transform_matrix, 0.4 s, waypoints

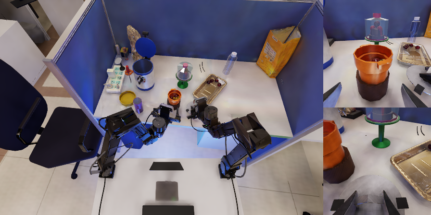R 358 -170 65, 85 32 -42, 35 -94 0, 36. L 334 -22 95, 93 -34 -10, -34 -94 1, 86. Camera -172 12 916, 52 1 -85, 1 -100 -1
right matrix: 0.391 0.352 0.851 0.358 0.145 -0.936 0.321 -0.170 0.909 -0.002 -0.417 0.065; gripper: 0.036
left matrix: 0.092 -0.345 0.934 0.334 -0.028 -0.939 -0.343 -0.022 0.995 0.005 -0.096 0.095; gripper: 0.086

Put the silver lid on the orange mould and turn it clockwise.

right matrix: 0.393 0.352 0.850 0.358 0.145 -0.936 0.320 -0.170 0.908 -0.002 -0.419 0.065; gripper: 0.023
left matrix: 0.027 -0.334 0.942 0.374 0.000 -0.943 -0.334 -0.036 1.000 0.009 -0.025 0.076
